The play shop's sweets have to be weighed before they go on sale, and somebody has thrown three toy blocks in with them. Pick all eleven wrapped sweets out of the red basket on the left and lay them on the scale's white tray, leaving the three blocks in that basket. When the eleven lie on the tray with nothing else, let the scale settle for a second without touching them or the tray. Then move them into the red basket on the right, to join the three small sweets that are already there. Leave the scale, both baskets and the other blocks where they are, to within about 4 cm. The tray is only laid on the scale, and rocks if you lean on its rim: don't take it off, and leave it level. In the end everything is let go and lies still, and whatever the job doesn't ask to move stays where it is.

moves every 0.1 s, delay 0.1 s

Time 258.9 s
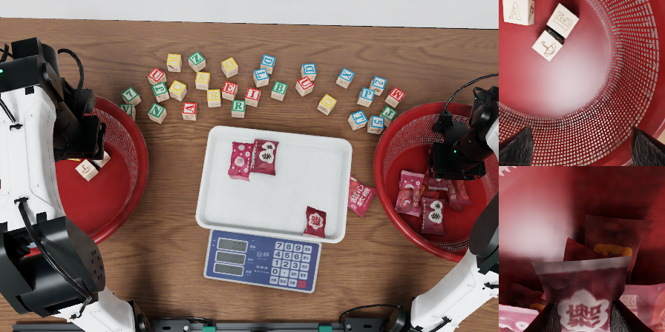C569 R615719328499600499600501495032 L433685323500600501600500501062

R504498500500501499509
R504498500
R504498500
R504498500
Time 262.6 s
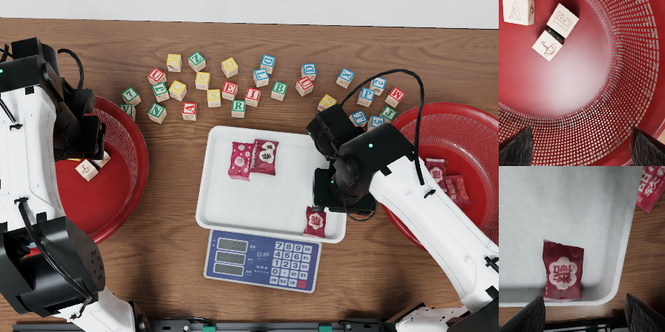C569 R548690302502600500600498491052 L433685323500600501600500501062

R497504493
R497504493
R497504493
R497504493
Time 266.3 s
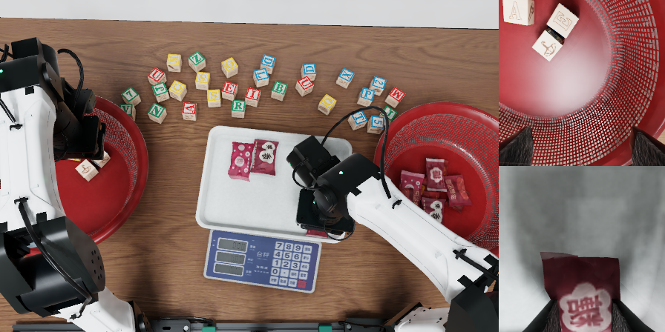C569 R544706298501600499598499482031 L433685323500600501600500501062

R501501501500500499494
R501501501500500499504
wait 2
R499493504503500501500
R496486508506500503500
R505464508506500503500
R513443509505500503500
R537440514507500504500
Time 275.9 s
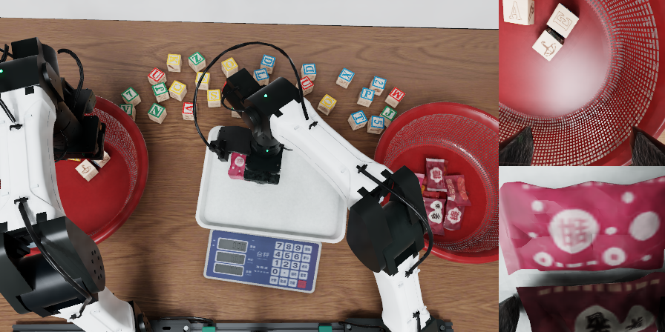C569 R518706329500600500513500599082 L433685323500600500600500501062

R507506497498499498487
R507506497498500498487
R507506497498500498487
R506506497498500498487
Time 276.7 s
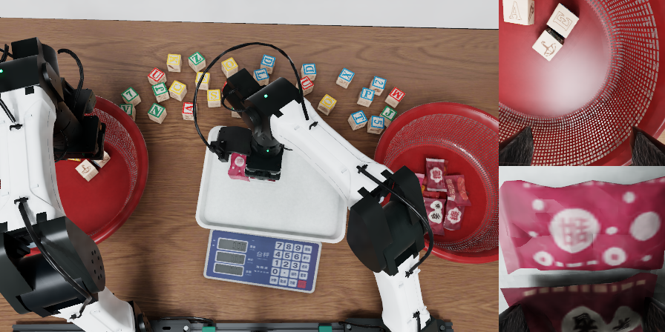C569 R518706329500600500512500599068 L433685323500600500600500501062

R506506497498500498504
R506506498
R506506498
R506506498
R505506498
R505506498
R506506498
R503497500500500500500
R501488502502500502500
R507468502502501502500
R514449502503501502500
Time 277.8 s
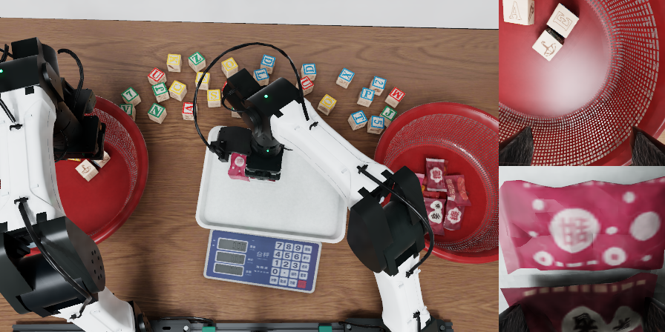C569 R519706329501600499512501599068 L433685323500600500600500501062

R535443505505503503500
R554445508508504506500
R573456503507505505500
R581470496505505503500
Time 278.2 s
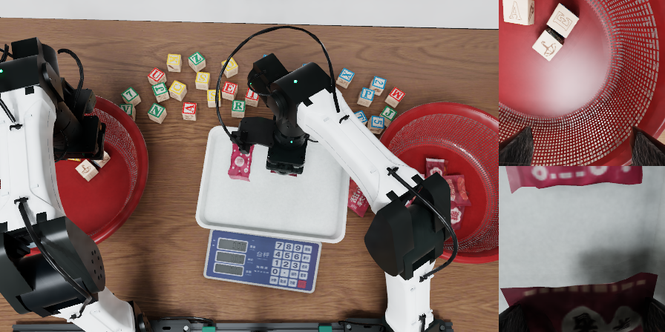C569 R532695329501600498517502598068 L433685323500600500600500501062

R580482493503503502500
R578487494503503501500
R578486495504503502500
R578486495505503502500
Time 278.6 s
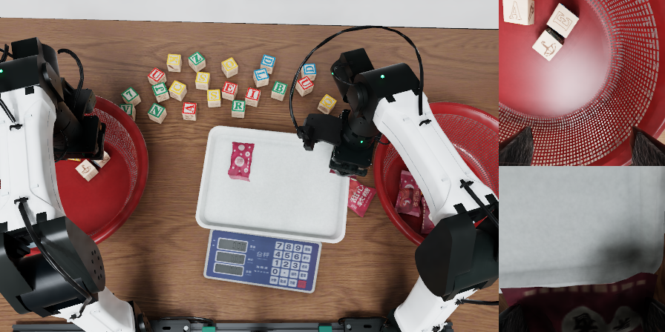C569 R560692326501600496527503596068 L433685323500600500600500501062

R579486495505502501500
R578486495504502501500
R577487495504502500500
R578488494504502500500
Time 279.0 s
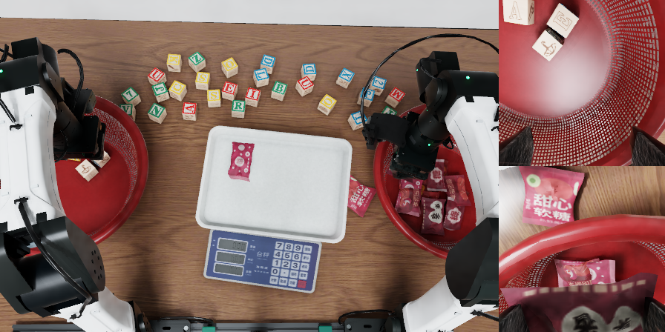C569 R588691325499600497536503593068 L433685323500600500600500501062

R578488494504501499500
R579487496504501499500
R576502499503500499500
R572517499503500498500
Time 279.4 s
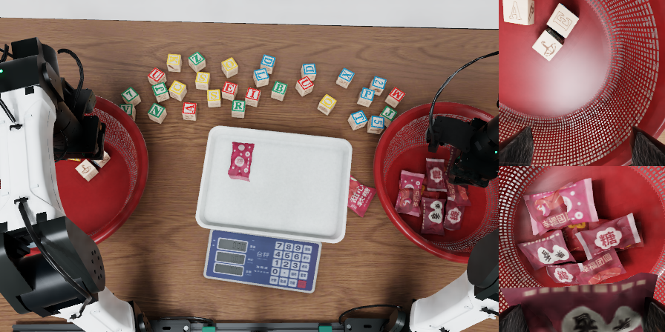C569 R615690322498600498544503590068 L433685323500600500600500501062

R550541500502499498500
R531556502502499498500
R510560496
R501556494497499502500
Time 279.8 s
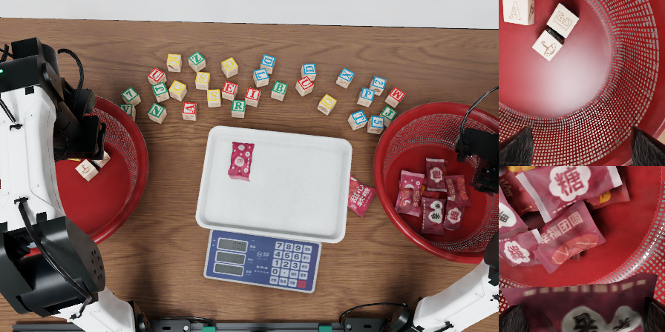C569 R631705322500600501546499589068 L433685323500600500600500501062

R500537495
R501523497
R502510499500501500514
R503503499501501499514
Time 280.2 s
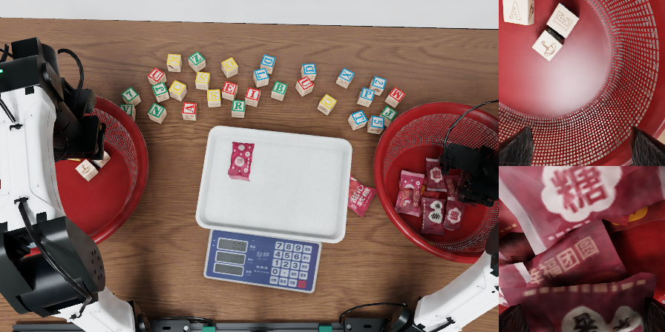C569 R631719321499600498545502589070 L433685323500600500600500501062

R503500500501501499509
R502499499
R503498500
R503498500
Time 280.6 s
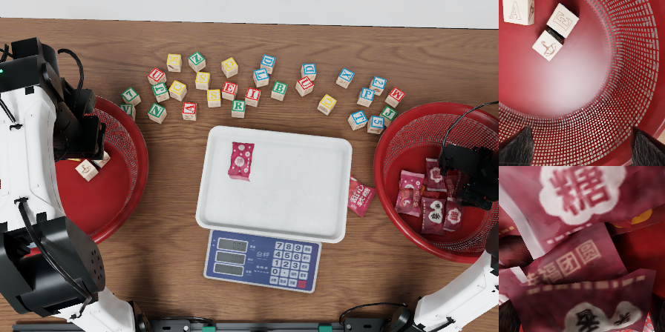C569 R631719321499600498545502589081 L433685323500600500600500501062

R503498500
R502497500
R501498500
R501497500
R501498500
R501497500
R500498501
R500498501
R500498501
R500498501
R500498501
R500498501
R500498501
R500498501
R500498501
hold
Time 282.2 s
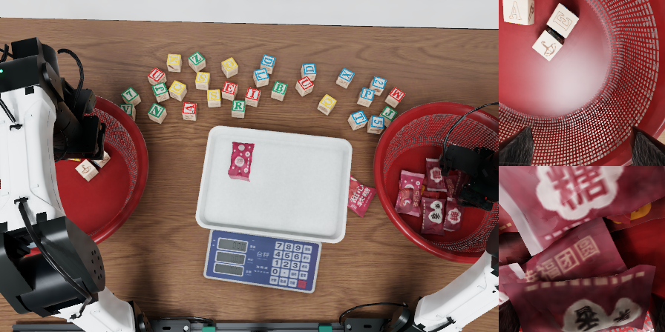C569 R631719321499600499546501589081 L433685323500600500600500501062

hold
R500491500
R500482500
R501458502
R503436505
R494422512504505497500
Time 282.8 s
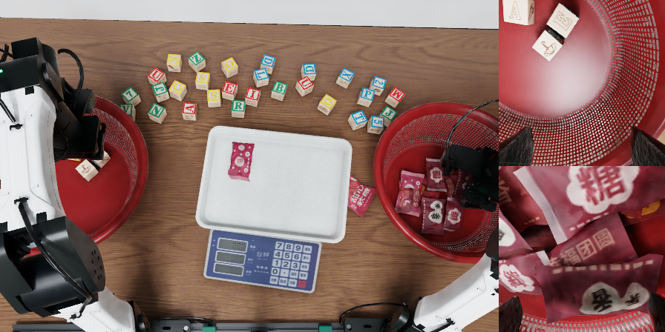C569 R630713319497600495546506589081 L433685323500600500600500501062

R482420513505510497500
R455445514504517497500
R433469516504521498500
R418489513501526500494
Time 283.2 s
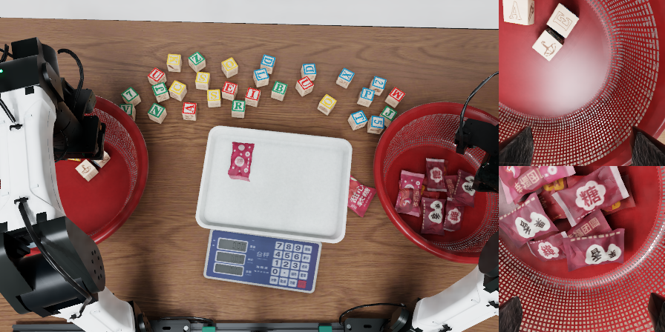C569 R622690322500600500553500585081 L433685323500600500600500501062

R413500506499530502494
R413506504497534502494
R414506504498537502500
R415505504498539502495
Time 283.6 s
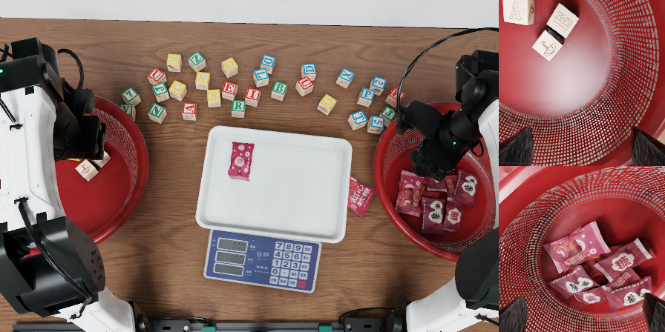C569 R593688325501600501569499572074 L433685323500600500600500501062

R415505503499540502500
R415505505499540501495
R414505509499540501500
R413507512498539501500
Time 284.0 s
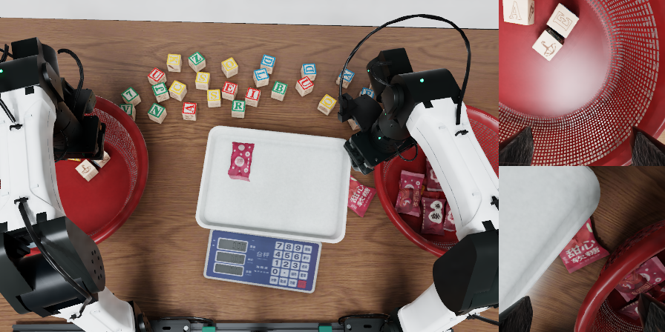C569 R564688326501600502588498548067 L433685323500600500600500501062

R414508510498538501500
R413508509498536501495
R413508509498535501495
R419509509499530502500
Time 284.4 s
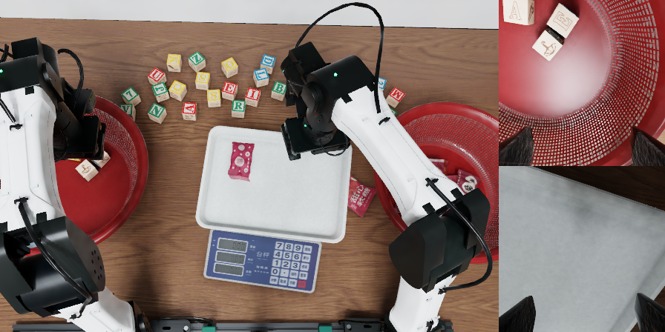C569 R535688329501600502598498519063 L433685323500600500600500501062

R426511508501527503500
R446510506500520503500
R462509504499515502500
R479509502498510500500
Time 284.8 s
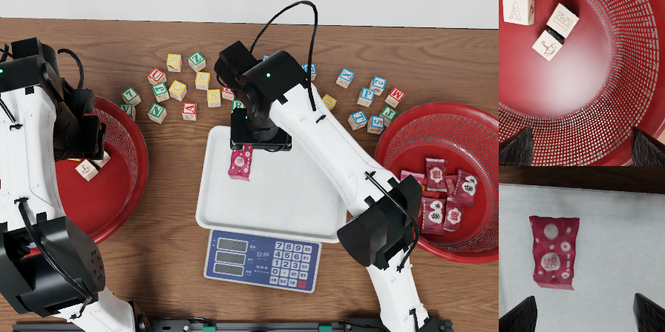C569 R513689331498600505600502498062 L433685323500600500600500501062

R488510501498506500500
R492511500498503499500
R493511499
R493511498
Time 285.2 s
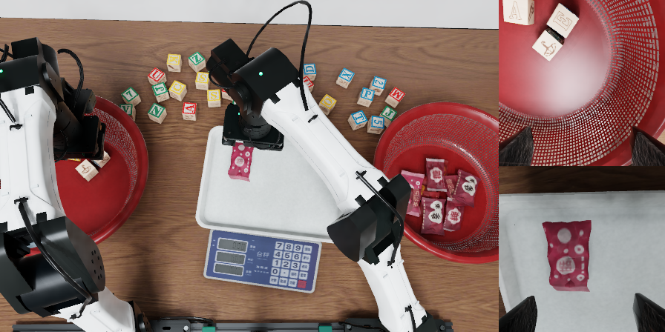C569 R510689332498600505600503490062 L433685323500600500600500501062

R493511499
R495510499
R498506499
hold
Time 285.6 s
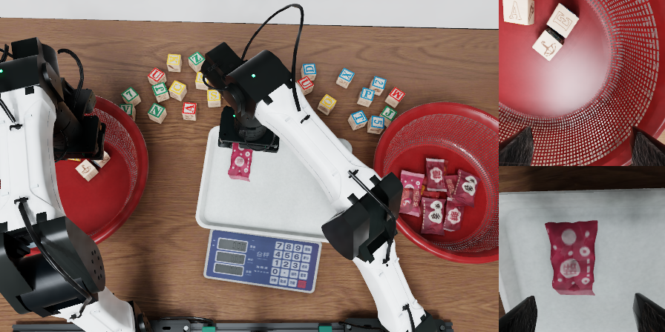C569 R509691332499600503600501490062 L433685323500600500600500501062

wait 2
R496507498499501500500
R492514497498502499500
R493529495497503498500
R494542497496503498500
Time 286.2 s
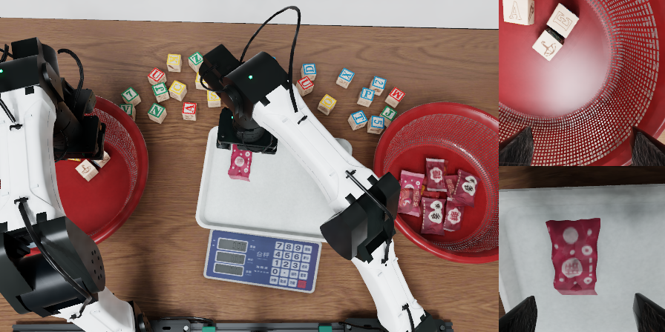C569 R507693332499600503599501489062 L433685323500600500600500501062

R500539495496503497500
R504527495497502497500
R503519496
R503514497
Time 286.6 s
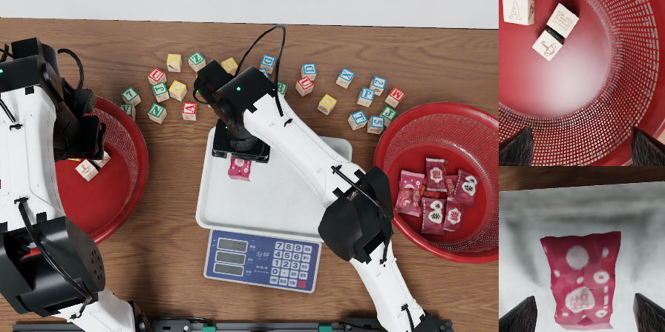C569 R506704331501600500599499487062 L433685323500600500600500501062

R502511498
R502510498498500498500
R502507499
R501507499
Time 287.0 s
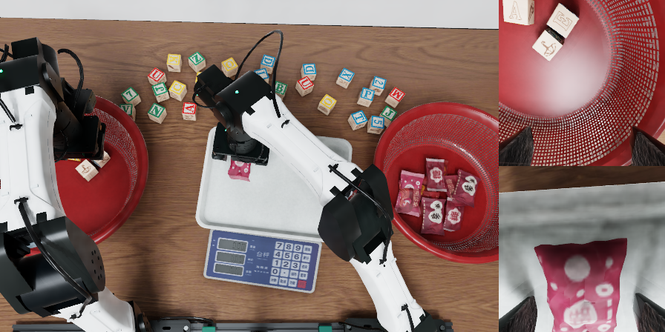C569 R506706331501600500599499487062 L433685323500600500600500501062

R500507500499500499494
R501507500499500499494
R501507500499500499487
R502507500499500498487
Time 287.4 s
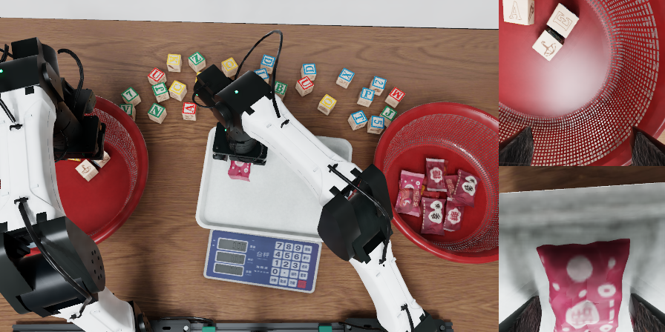C569 R506706331501600500599499487054 L433685323500600500600500501062

R503507499499500498487
R503507500499500498487
R504507500499500498487
R504506499499500498487
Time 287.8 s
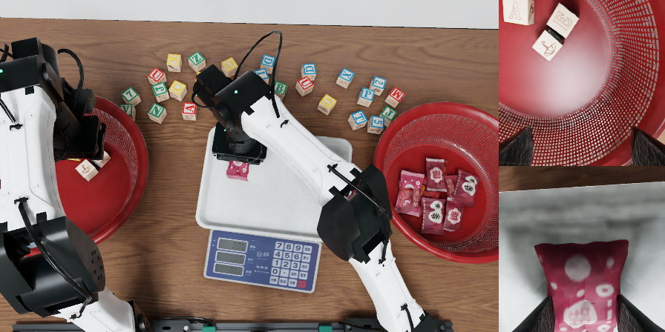C569 R505706331500600499599500487038 L433685323500600500600500501062

R504506499499500498487
R504507499499500498487
R504506499499500498494
R504506499499500498494
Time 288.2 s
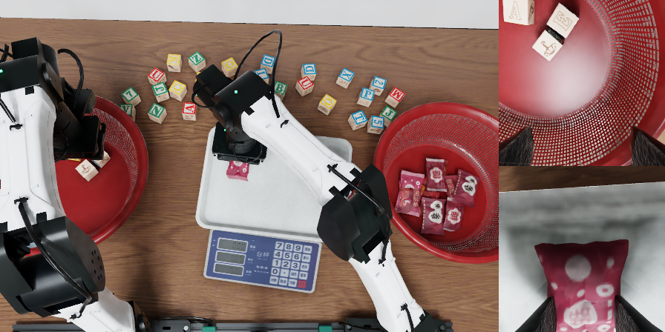C569 R505706331500600500599500487036 L433685323500600500600500501062

R504506499499500498494
R504506499499500498504
R504506499
R504506499
R504506499
R504506499
R504506499
R504506499
R503497501501500499500
R501488503503500501500
R509467502
R517446501
R539442500504500503500
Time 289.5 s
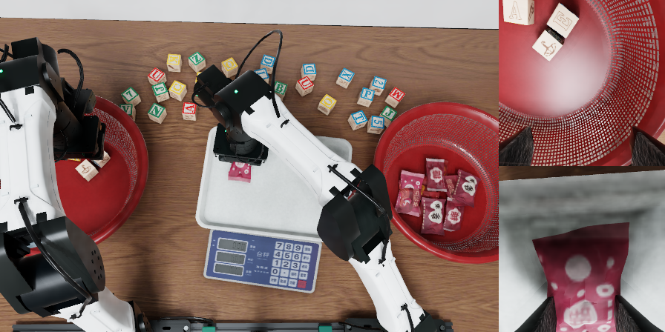C569 R507704329503600497599497487037 L433685323500600500600500501062

R559448503507499505500
R583460496505499504500
R588464494507498505500
R587471489506496504500
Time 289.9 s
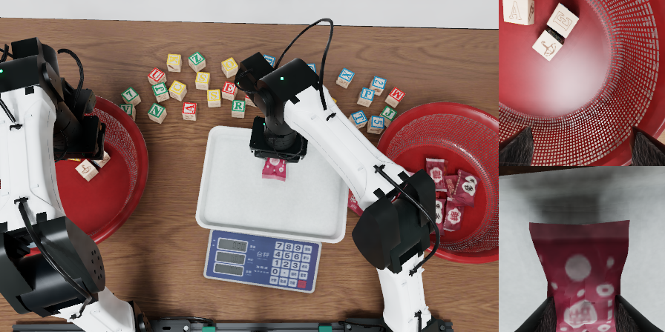C569 R527696328503600495599496483037 L433685323500600500600500501062

R585476487505495503500
R585479488505494502500
R585480488506493502500
R585481488506493502500
